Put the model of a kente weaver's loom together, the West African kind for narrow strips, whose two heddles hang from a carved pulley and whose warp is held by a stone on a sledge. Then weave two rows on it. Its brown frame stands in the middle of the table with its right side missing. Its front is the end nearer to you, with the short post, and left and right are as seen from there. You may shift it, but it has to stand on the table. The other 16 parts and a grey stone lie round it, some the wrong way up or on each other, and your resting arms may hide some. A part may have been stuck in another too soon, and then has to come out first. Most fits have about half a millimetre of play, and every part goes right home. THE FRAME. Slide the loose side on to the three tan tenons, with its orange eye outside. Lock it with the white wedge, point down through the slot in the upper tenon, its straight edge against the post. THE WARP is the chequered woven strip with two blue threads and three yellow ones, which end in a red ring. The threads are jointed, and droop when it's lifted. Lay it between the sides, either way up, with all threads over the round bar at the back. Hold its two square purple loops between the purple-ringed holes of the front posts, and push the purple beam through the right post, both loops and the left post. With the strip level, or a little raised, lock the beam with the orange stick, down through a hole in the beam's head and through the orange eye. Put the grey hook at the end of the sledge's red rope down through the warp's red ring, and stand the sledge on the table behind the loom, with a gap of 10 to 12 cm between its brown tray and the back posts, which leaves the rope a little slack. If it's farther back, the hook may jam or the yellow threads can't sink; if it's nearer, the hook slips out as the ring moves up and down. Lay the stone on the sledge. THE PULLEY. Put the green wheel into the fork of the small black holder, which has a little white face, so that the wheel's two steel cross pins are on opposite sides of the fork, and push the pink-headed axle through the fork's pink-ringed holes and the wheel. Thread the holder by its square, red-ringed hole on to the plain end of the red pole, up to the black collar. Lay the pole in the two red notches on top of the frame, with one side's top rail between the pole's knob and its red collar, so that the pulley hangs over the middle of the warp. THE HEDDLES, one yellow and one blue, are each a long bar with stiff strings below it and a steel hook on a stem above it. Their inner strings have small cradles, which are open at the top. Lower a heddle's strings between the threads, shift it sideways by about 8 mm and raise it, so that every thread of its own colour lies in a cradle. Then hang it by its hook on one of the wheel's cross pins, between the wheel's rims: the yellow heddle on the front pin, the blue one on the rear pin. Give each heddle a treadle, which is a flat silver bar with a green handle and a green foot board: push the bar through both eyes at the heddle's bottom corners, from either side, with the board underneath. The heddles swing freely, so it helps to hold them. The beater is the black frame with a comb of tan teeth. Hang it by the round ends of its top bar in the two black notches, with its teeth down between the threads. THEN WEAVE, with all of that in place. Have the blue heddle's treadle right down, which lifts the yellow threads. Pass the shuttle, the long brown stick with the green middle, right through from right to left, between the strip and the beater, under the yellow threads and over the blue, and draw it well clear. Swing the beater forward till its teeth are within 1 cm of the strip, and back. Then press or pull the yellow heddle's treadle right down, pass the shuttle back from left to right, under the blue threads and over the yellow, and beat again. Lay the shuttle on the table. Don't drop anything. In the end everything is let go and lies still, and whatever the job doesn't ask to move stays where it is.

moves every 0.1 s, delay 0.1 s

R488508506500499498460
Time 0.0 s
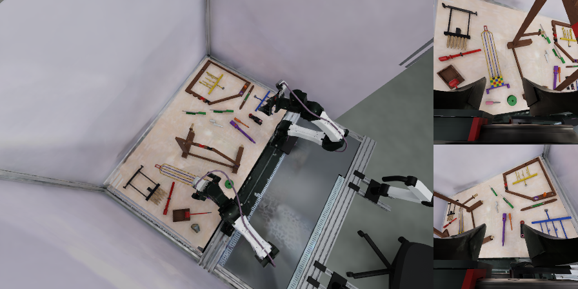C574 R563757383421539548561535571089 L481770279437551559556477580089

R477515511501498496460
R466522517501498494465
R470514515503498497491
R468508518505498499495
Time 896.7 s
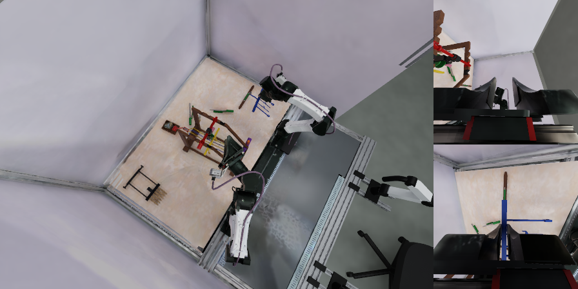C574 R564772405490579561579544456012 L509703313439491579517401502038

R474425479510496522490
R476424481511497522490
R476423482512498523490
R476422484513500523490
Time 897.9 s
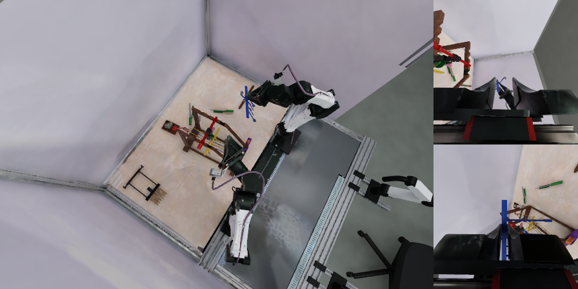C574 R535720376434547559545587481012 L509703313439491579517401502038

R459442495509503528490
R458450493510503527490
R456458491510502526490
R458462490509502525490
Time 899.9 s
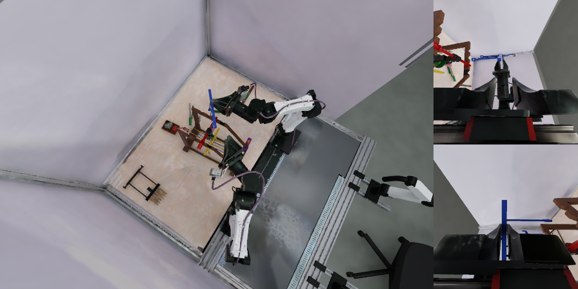C574 R494707361416495554491600496012 L509703313439491579517401502038

R502480500502502507490
R502480500502502507490
R502481500502502506490
R502481500502502506490
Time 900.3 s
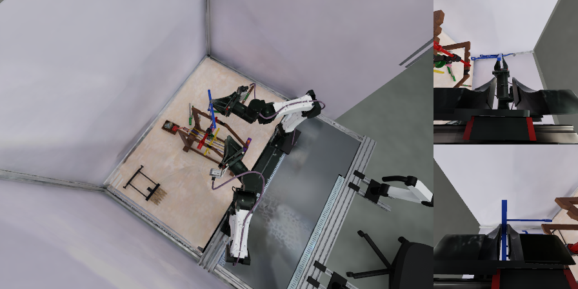C574 R494706360416494554490599496012 L509703313439491579517401502038

R502482500502502506490
R502482501502502506490
R502482501502503506490
R503482501502503506490
R503482501502503506490
R503482501502503506490
R503482501502503506490
R503482501502503506490
R503482501502503506490
R502483502501503506490
R502485503500503505490
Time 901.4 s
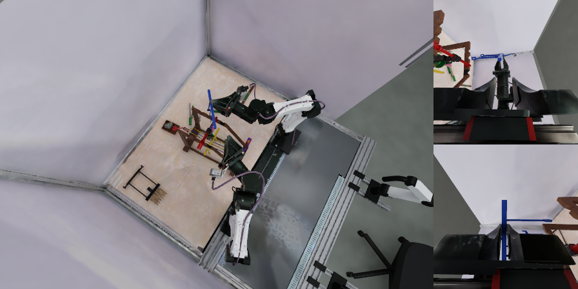C574 R494706360416492553489599497012 L509703313439491579517401502038

R502487503500502504490
R503488503499502504490
R503487503499502504490
R503487503499502504490
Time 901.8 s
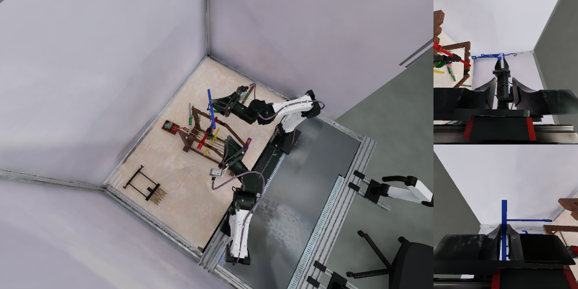C574 R494705360416491554488599499012 L509703313439491579517401502038

R503488503499501504490
R503488502499501504490
R503488502499501504490
R503488502499501504490
R503488502499501504490
R503488502499501504490
R503488502499501504490
R503489502499501504490
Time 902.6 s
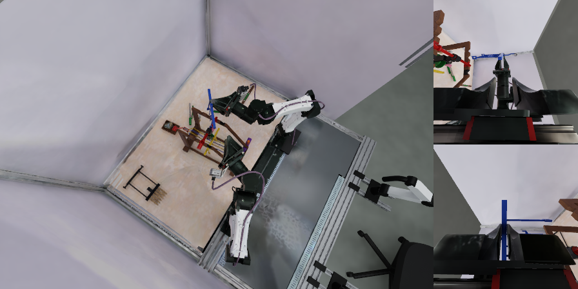C574 R494704360417490555488599499012 L509703313439491579517401502038

R502490502499501503490
R502493501
R501495501
R501497501
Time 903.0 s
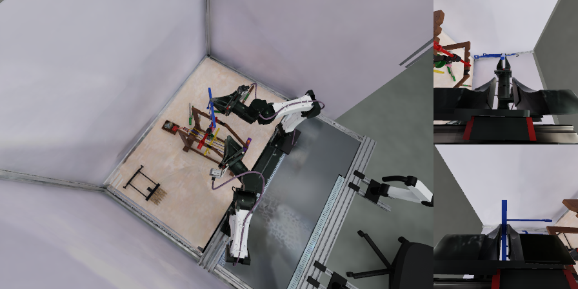C574 R494703360417489555485599498012 L509703313439491579517401502038

R500497501
R500497501
R500497501
R500497501
R500497501
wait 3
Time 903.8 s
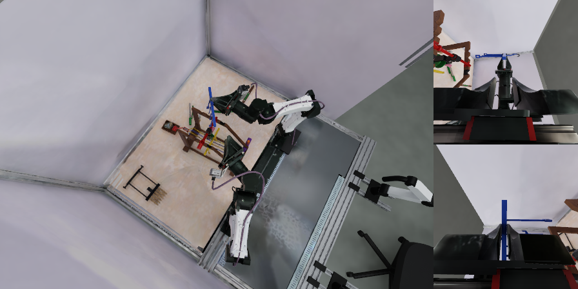C574 R494701360418488555484599498012 L509703313439491579517401502038

R500502500
R500502500
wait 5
L493499509
L486499517
L482497526500502500500
L480497531
L485498533501504499500
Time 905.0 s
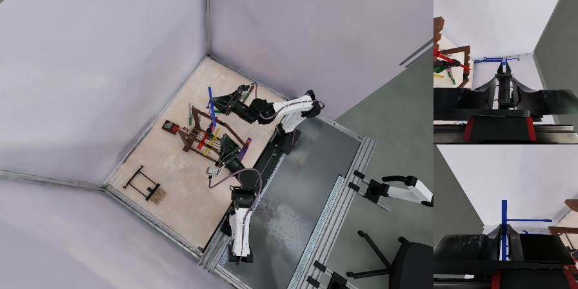C574 R494701361418488556484599498012 L504702316438491578518402502038

L489496528502505498500
L491494522503505498500
L494488511505503498500
L494489509505503498500
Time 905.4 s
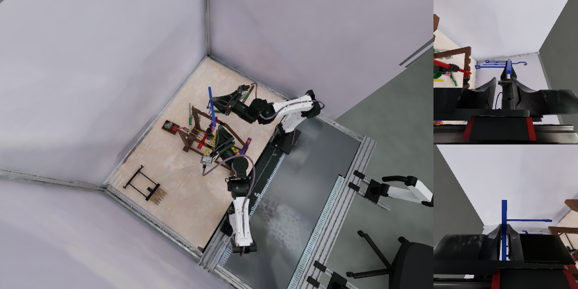C574 R494701361418488556484599498012 L500704325439494579518402506038

L495492509504502498500
L492493510504501498500
L492494511504501499500
L492493510504501499500
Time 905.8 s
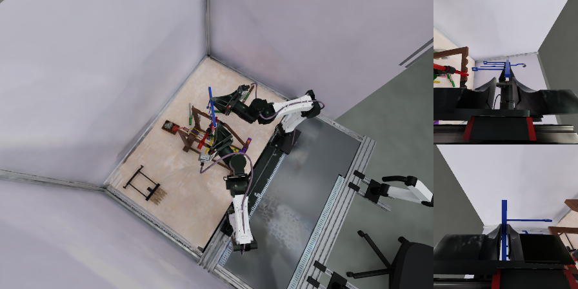C574 R494701361418488556484599498012 L498703327440494580517402505038

L492492509504501499500
L493491508504501499500
L495491505504501499500
L497492504504500498500
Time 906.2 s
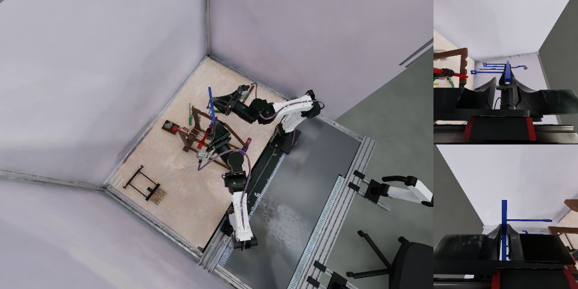C574 R494702361418488556484599498012 L497703330441494580517402505038

L497493502504500498500
L497493502504500498500
L497494502503500499500
L497494502503500499500
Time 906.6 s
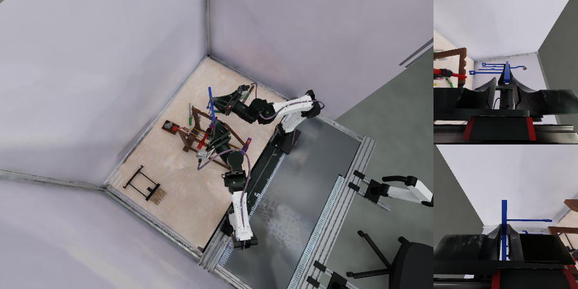C574 R494702361418488555485599498012 L497703330441493581517402504038

L497494502503500499500
L497495501503500499500
L497495502503500499500
L497495502503500499500
L497495502503500499500
L497495502503500499500
L497495502503500499500
L497495501503500499500
L498496500
L499496500
L500497499
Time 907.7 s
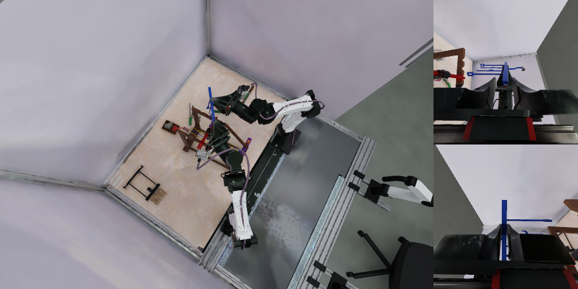C574 R494702360418488555485599498012 L496702331441492580516401502038

hold
hold
hold
L500499500501500500462
L500499500500500500462
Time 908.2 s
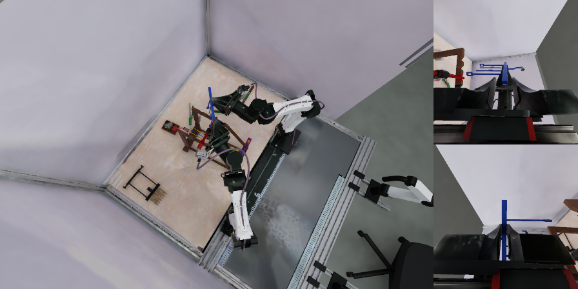C574 R494702360418488555485599498012 L496702331441492580516401502031

L500499500500500500477
L499500500500500500489
L499500500500500500489
L500500500500500500489
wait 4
R500499500500500500533
R500499500500500500533
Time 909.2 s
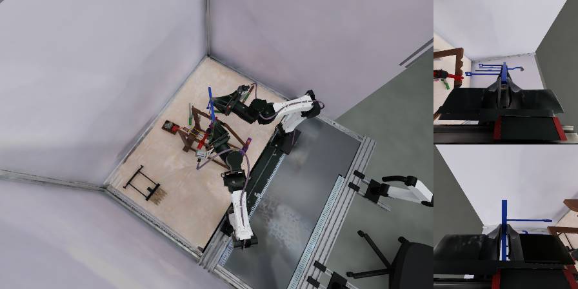C574 R494702361418488556485599498012 L496702331441491581516401501012

R500499500500500500530
hold
hold
hold
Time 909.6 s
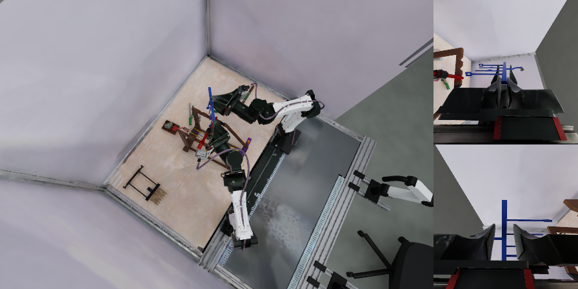C574 R494702361418488556485599498043 L496702331441491581516401501012

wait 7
R512501492500499500506
R524503484500499500506
R531510482501498499500
R532515488502497498500
R527523506505494496500
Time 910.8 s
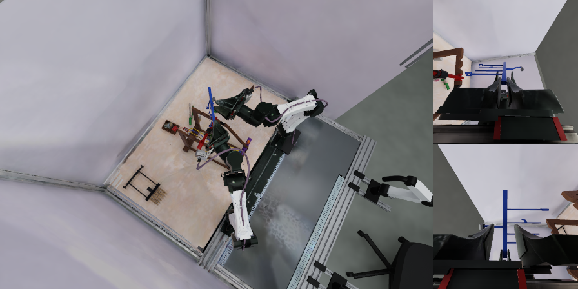C574 R501703355415489552485599497049 L496702331441491580516401501012

R523530518507490494500
R514527516507490494500
R509530519508487493500
R504536514508482491500
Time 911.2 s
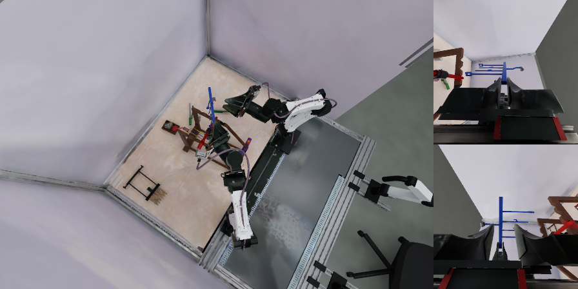C574 R510707360413488547486599500049 L496702331441491580516401501012

R500542511509482490500
R501544513509480489500 L486499493
R502541508509476490500 L473497486499501501490
R501537505508478491500 L472497485
